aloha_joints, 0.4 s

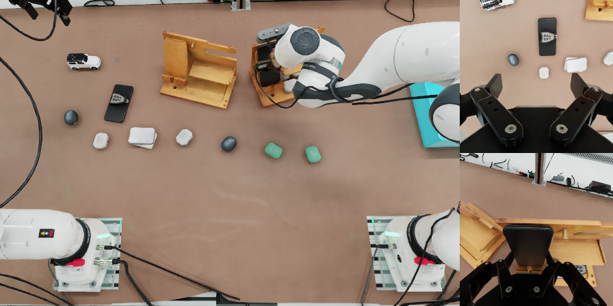R joints 27 31 9 -109 -39 161 50, 593 -97 115, 43 15 -89, 31 -95 -1, 78. L joints 0 -2 -2 -101 3 96 10, 541 508 419, -4 6 -100, -23 -97 -5, 88. Camera -48 26 1045, 32 2 -95, -1 -100 -3
[0.000, -0.035, -0.036, -1.756, 0.052, 1.683, 0.169, 1.00, 0.465, 0.542, 0.151, -1.896, -0.689, 2.818, 0.877, 0.88]

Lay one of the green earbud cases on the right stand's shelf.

[0.000, -0.035, -0.036, -1.756, 0.052, 1.683, 0.169, 0.99, 0.465, 0.540, 0.149, -1.900, -0.688, 2.820, 0.876, 1.00]
